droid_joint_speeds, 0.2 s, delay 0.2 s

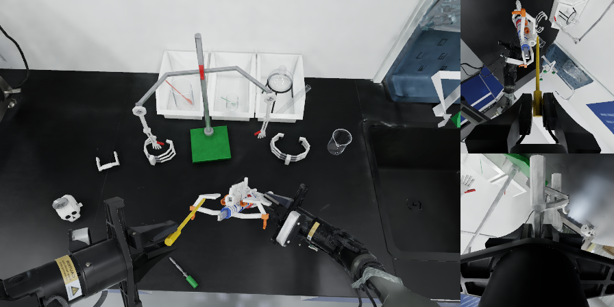R joints 5 115 -52 -58 -59 -5, 424 -96 112, 58 79 -19, -73 40 -56, 8. L joints -17 70 -81 -41 59 -91, 267 85 382, 51 -72 -47, 76 12 64, 10. Camera 170 -13 839, 47 2 -88, 4 -100 0

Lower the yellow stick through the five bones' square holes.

[0.00, 0.00, 0.00, 0.00, 0.00, 0.00, 1.00, -0.03, 0.14, -0.20, 0.04, 0.08, -0.20, 1.00]
